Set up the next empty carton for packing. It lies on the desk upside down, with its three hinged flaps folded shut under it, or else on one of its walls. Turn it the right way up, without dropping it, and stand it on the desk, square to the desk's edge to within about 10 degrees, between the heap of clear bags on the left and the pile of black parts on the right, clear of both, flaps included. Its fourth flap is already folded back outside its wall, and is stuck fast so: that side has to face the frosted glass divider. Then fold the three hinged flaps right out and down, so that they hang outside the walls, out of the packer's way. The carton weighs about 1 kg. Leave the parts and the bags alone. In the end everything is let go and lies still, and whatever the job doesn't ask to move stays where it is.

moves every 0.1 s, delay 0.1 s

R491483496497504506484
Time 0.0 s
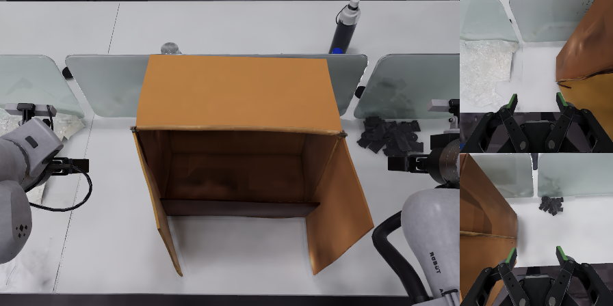C561 R594675336501589546600499499091e575631188 L409677337497589546600503500091e429630189

R481466491493508513484
R472449487490511518471
R467438487489512521482
R463438490487513522469
R459443493486513522478
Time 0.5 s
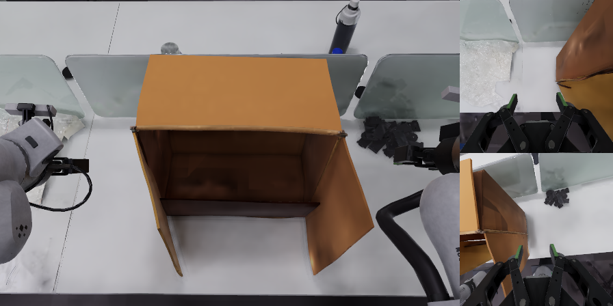C561 R585661331488591539597519485056e575629190 L409677337497589546600503500091e429630189

R456455497486513519475
R454465500487513517485
R457475502488511514487
R455483502489511512486
R453487503489511511490
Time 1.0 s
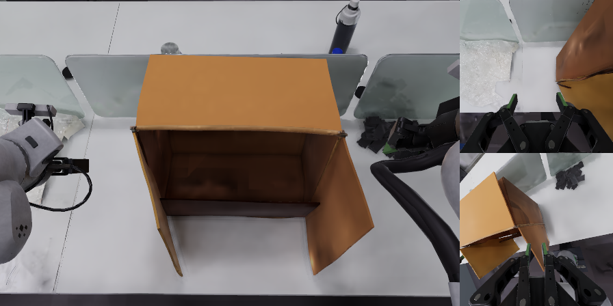C561 R570649329475592530588535467028e575624195 L409677337497589546600503500091e429630189

R450490503490511511492
R461492502492509508500
R461494501492509508492
R458495501492510509492
R452496501491511510494
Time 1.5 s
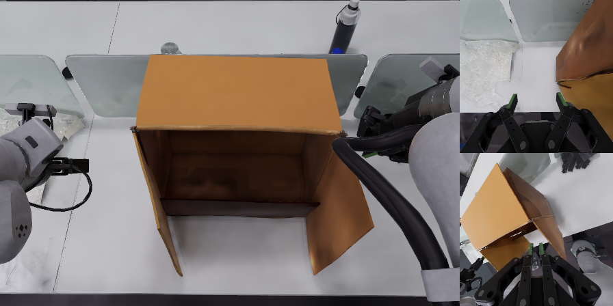C561 R554648330468591525579540453012e573621198 L409677337497589546600503500091e429630189

R461496501493508507500
R461500501494509507493
R459503501495510508493
R454507501495512509495
R463507502497510507500
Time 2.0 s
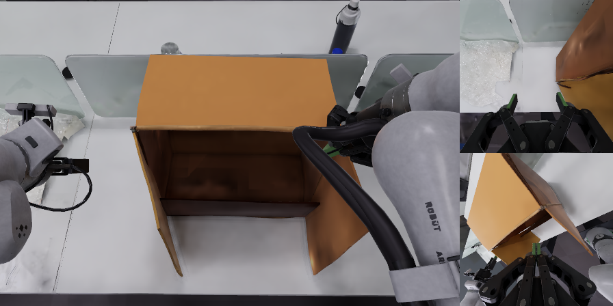C561 R539649330463590522569543442005e571621199 L409677337497589546600503500091e429630189

R465514499499510506500
R465519497500511506500
R462524494501513507490
R470520493501511505495
R473523490503511504500
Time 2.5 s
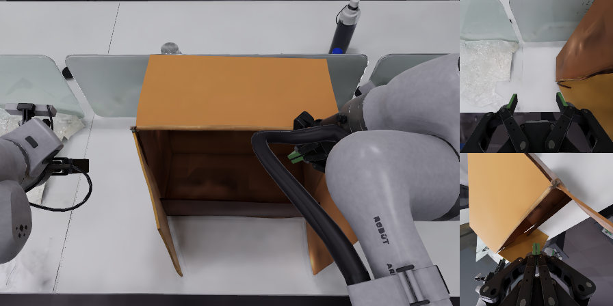C561 R525656329460589524559545433000e569623197 L409677337497589546600503500091e429630189

R474526489504511504500
R472532488505512505500
R479527489505510504500
R481529488506511503500
R481530488506511503500
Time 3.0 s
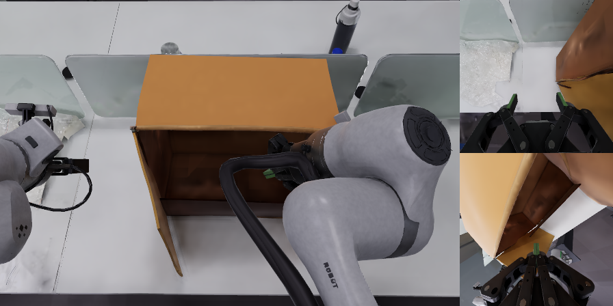C561 R516667326460586531550549429000e568630190 L409677337497589546600503500091e429630189

R478534487507512504500
R483527489506510503500
R485529491506510502500
R484530494506511502500
R481536495506512502500
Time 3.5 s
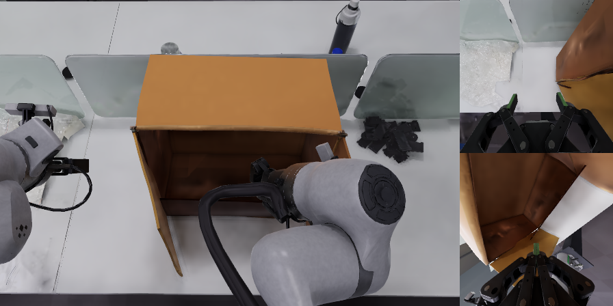C561 R507678322462584539542553426000e568638183 L409677337497589546600503500091e429630189

R485529496504509502500
R489529505503508500500
R492530514502508499500e480498505
R490535521501508498500e472489514
R493529520500507498500
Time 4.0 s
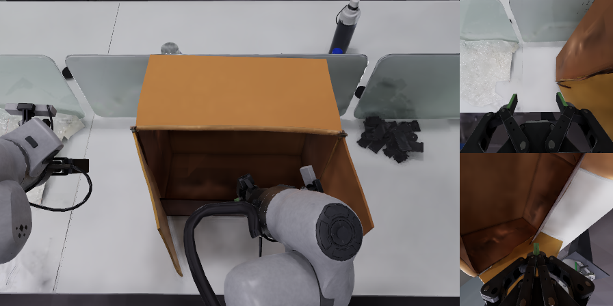C561 R502691322467583545536555425000e565640182 L409677337497589546600503500091e429630189

R496527528498505497500
R498524535496504496500
R497525542495502495500
R494519537495501496500
R494523538495500497500
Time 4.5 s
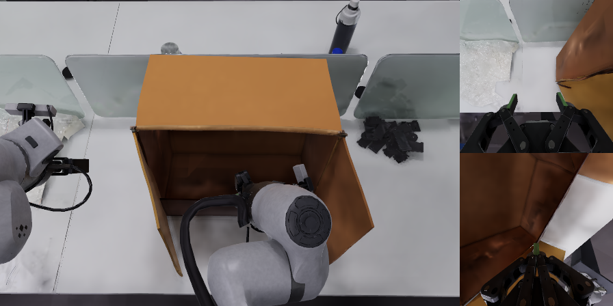C561 R504702331477586545535550421000e554634190 L409677337497589546600503500091e429630189

R494526538496499497500
R495531539496498496500
R494525532496498497500
R493529528497498498500
R493533525
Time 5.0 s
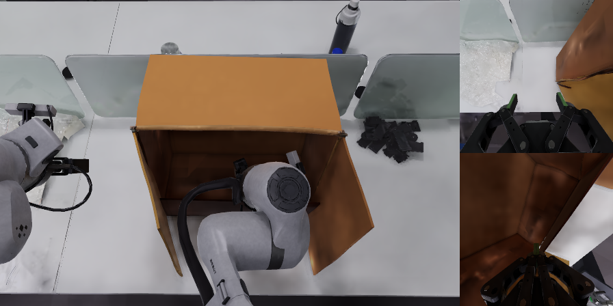C561 R504712342482589541537545418000e545624206 L409677337497589546600503500091e429630189

R493540523
R493533518
R493533514498498502500
R492534511498498503500
R492532500495497503500
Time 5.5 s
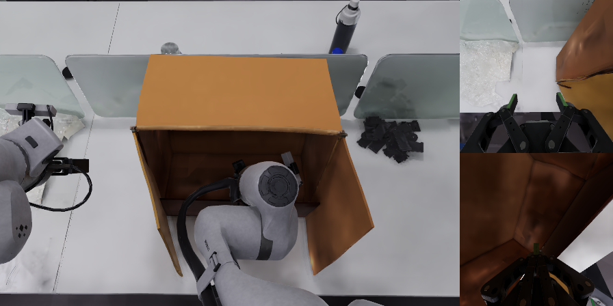C561 R504726346484590540538543418000e541618219 L409677337497589546600503500091e429630189

R492529489493497503500
R492521474488496503500
R492525456483495503500
R492525453483495502500
R494527445482494501500
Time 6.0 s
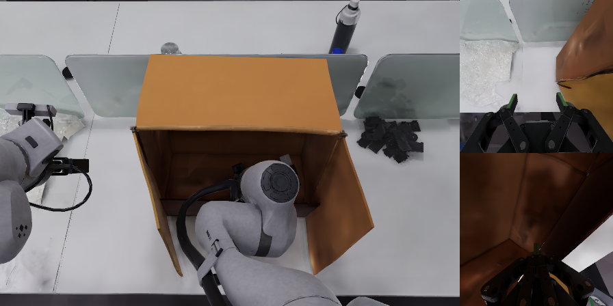C561 R503730343480593532539538416000e543615224 L409677337497589546600503500091e429630189

R497528440481495500500
R502525445483496499500
R503519451485497500500
R502515457487498500500
R502514462488499500500
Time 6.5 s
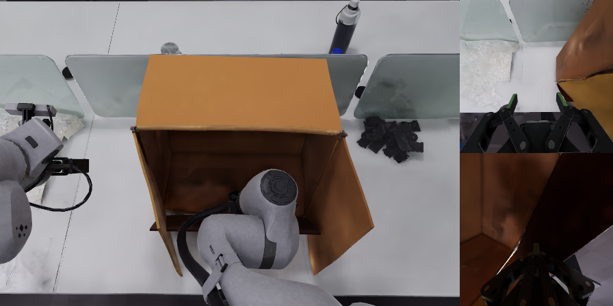C561 R502739323479597511545520413000e546615222 L409677337497589546600503500091e429630189

R501511470491500500500
R501510476491500501500
R500509479492500501500
R499509482492500501500
R499508484493500502500
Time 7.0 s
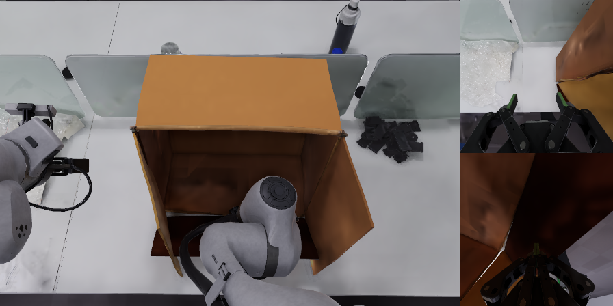C561 R502743315480598502547511412000e548614222 L409677337497589546600503500091e429630189

R498507486494500501500
R499507486494500501500
R498506487494500501500
R499506487495500501500e498500502
R499506488495500501500e498500502
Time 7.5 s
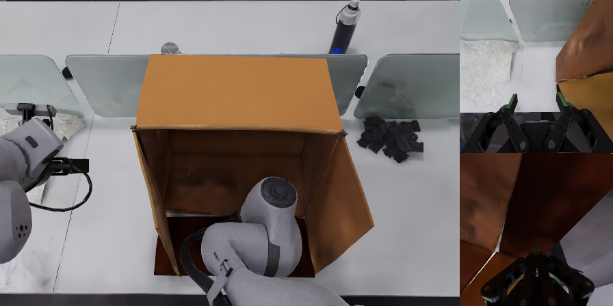C561 R502745311479598497547507412000e549613224 L409677337497589546600503500091e429630189

R499504491497500500500
R499503495
R499502497
R499501498
hold
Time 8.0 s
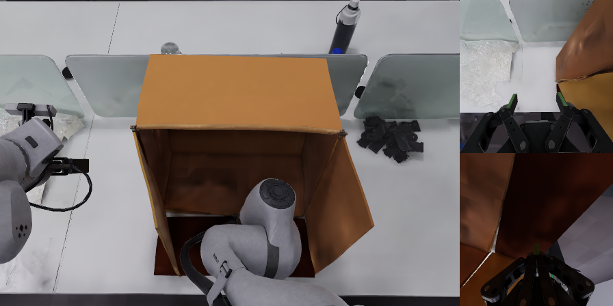C561 R502746309480598494547505412000e549613224 L409677337497589546600503500091e429630189

hold
hold
hold
hold
hold
R500499501
